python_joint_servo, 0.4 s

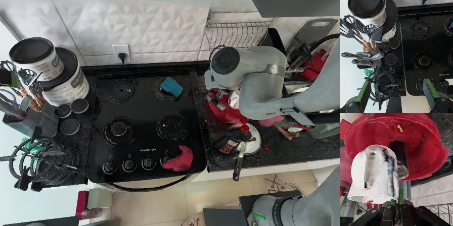R joints 58 2 -42 -145 -63 141 -61, 490 -365 217, 35 -50 -79, 77 64 -7, 8. L joints -5 -62 -9 -160 -3 127 -6, 352 333 469, 49 0 -87, -3 -100 -1, 91. Camera 75 -15 790, 47 -9 -88, -10 -99 5
right.servo_j([1.015, 0.027, -0.734, -2.527, -1.094, 2.458, -1.064])
right.gripper.move(0.008)
left.servo_j([-0.091, -1.079, -0.157, -2.795, -0.059, 2.224, -0.105])
left.gripper.move(0.091)

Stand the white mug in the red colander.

right.servo_j([1.014, 0.020, -0.731, -2.537, -1.079, 2.481, -1.074])
right.gripper.move(0.000)
